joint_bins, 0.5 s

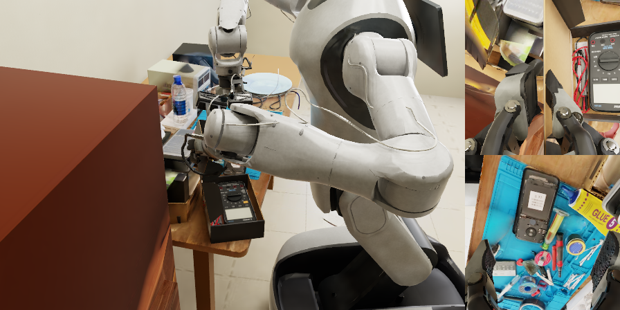R joints -150 51 150 -124 -1 -14 56, 287 -75 162, -2 23 -97, 99 11 1, 102. L joints 75 -18 -79 -119 43 -51 -22, 370 194 231, 28 -72 -63, -95 -11 -30, 2. Camera 349 1063 786, -5 -84 -54, -100 6 0

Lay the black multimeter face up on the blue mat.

120 155 132 141 134 141 132 202 105 139 150 129 114 132 127 35
